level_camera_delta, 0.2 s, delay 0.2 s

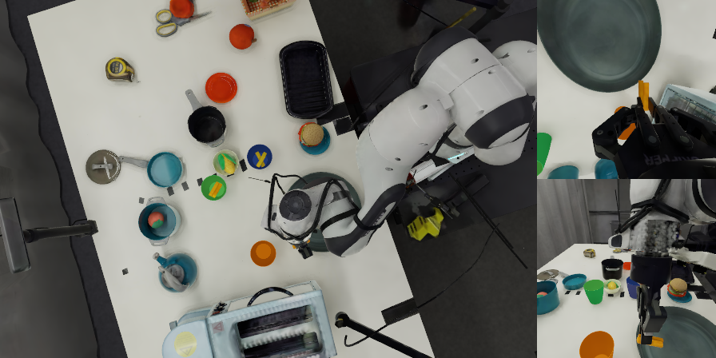R 86 1240 -84, 8 95 -29, 45 -30 -84, 18. Camera 1369, 0 100 8, 100 0 0

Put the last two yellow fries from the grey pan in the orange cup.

R421469463481417539482
